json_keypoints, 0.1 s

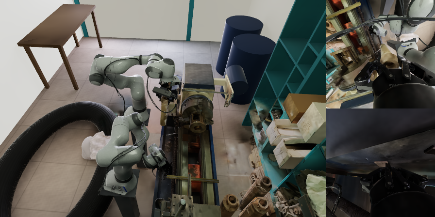R 323 -83 19, 59 -42 -69, 46 88 -14, 2. L 224 150 692, -7 2 -100, -94 33 7, 61. Camera 303 -902 1706, -6 69 -72, 100 9 0
{"right": {"points": [251.8, -33.2, 101.8, 317.7, -92.8, 20.4, 327.8, -73.4, 17.4]}, "left": {"points": [232.7, 146.8, 811.8, 186.1, 162.8, 695.1, 262.8, 136.2, 689.2]}}

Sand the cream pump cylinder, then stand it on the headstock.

{"right": {"points": [243.2, -34.7, 99.1, 307.9, -94.2, 16.7, 317.3, -76.3, 13.8]}, "left": {"points": [232.4, 146.7, 812.0, 204.5, 156.1, 693.8, 243.9, 142.5, 690.8]}}
